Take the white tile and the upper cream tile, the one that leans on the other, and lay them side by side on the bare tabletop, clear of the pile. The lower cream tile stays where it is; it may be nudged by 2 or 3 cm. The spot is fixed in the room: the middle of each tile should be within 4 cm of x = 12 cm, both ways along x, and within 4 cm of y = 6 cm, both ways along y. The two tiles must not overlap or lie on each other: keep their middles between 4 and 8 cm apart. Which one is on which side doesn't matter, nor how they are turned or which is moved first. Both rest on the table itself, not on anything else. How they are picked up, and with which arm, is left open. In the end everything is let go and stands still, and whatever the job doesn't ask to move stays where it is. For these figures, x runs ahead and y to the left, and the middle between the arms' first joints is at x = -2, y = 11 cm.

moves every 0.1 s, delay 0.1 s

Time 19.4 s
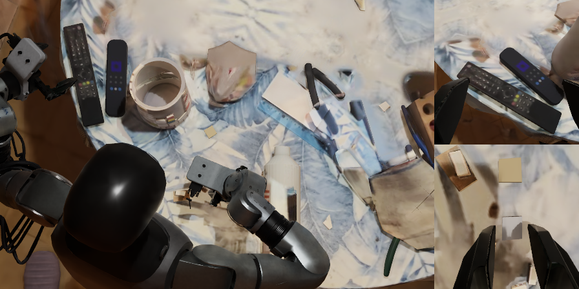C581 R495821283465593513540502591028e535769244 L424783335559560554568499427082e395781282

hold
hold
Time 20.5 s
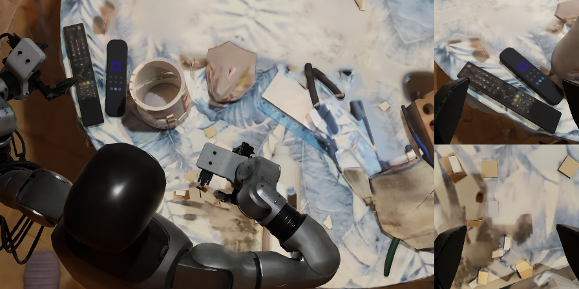C581 R501808287466593513540501592080e538762246 L424783335559560554568499427082e395781282

hold
hold
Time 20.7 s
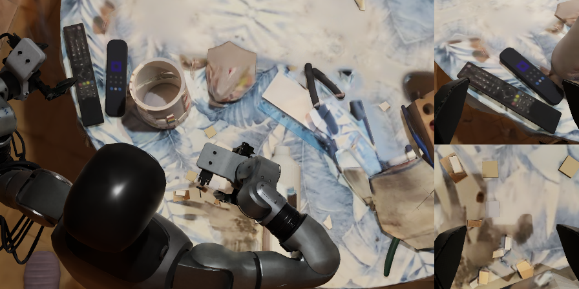C581 R501808287466593513540502591080e538762246 L424783335559560554568499427082e395781282

hold
hold
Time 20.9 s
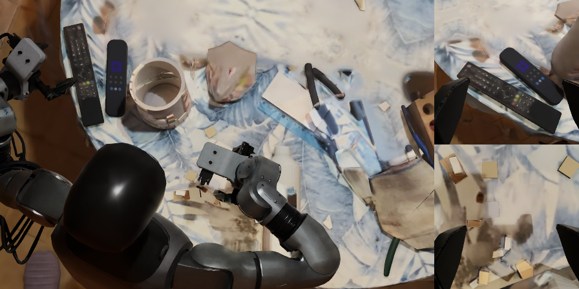C581 R501808287466593513541502591080e538762246 L424783335559560554568499427082e395781282

hold
hold
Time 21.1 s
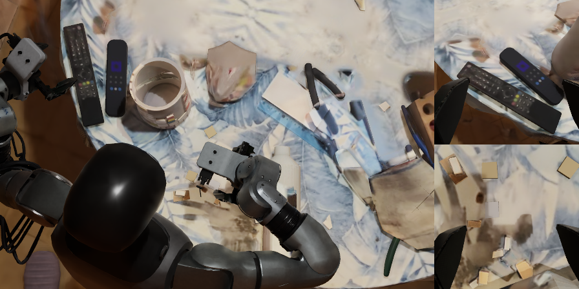C581 R501808287466593513541502591080e538762246 L424783335559560554568499427082e395781282

hold
hold
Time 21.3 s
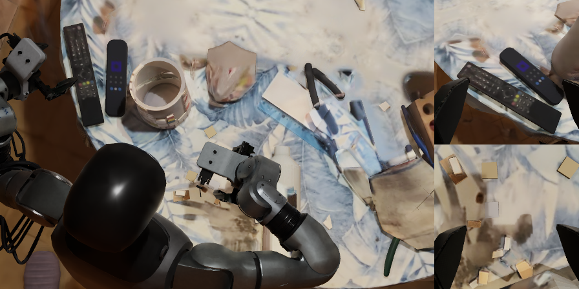C581 R501808287466593513541502591080e538762246 L424783335559560554568499427082e395781282

hold
hold
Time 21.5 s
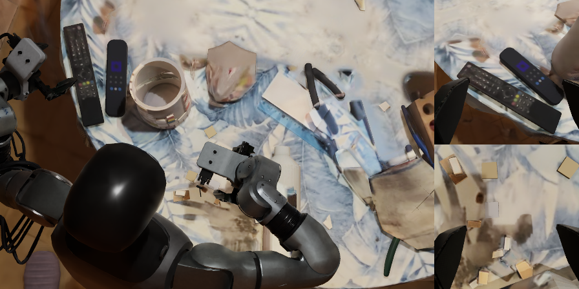C581 R501808287466593513541502591080e538762246 L424783335559560554568499427082e395781282

hold
hold
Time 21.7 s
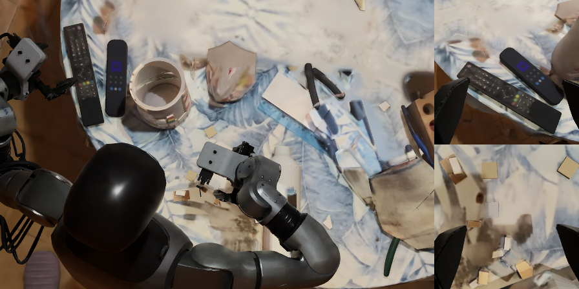C581 R501808287466593514541502591080e538762246 L424783335559560554568499427082e395781282

hold
hold
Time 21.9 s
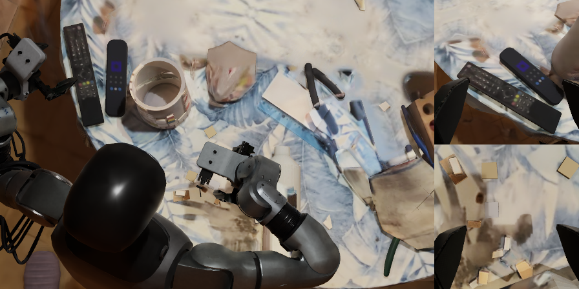C581 R501808287466593514541502591080e538762246 L424783335559560554568499427082e395781282

hold
hold
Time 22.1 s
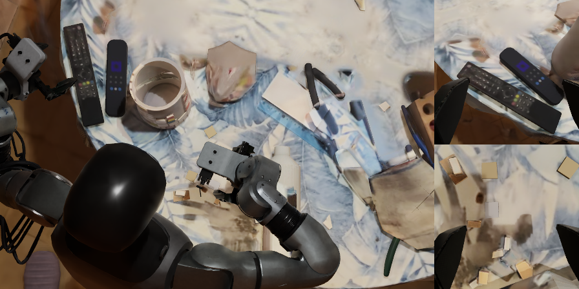C581 R501808287466593514541502591080e538762246 L424783335559560554568499427082e395781282

done
